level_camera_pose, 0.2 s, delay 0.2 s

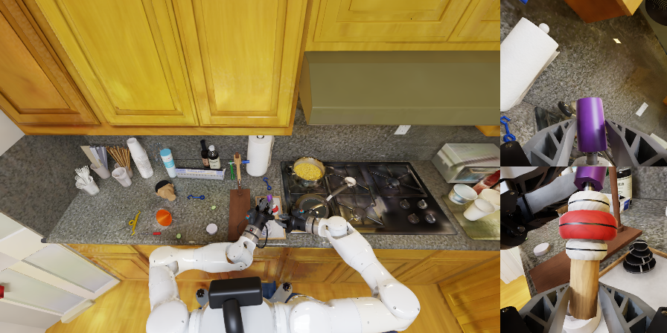R 126 984 545, -82 39 42, 53 26 80, 23. L 88 901 594, 49 -15 86, 69 -54 -48, 26. Camera 1111, -1 74 68, 100 1 0
R531746386418539542553526580023 L522725398549485586569446452026

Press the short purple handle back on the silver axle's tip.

R531746386418539542553526581000 L521725399548484586569446451000
